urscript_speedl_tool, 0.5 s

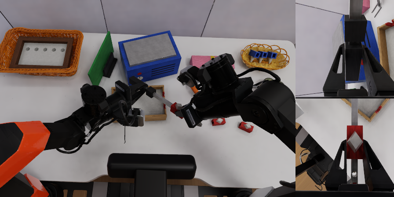R 98 550 212, -51 84 20, 72 28 64, 20. L -4 595 304, 73 26 63, 2 91 -40, 22. Camera 744, 2 91 41, 100 -2 0

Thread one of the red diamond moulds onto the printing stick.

speedl(in_tool([0.074, -0.001, 0.081, 0.00, 0.00, 0.00]), a=5) # right
rq_move(255) # right
speedl(in_tool([0.000, 0.003, 0.000, -0.01, 0.00, 0.01]), a=5) # left
rq_move(255) # left
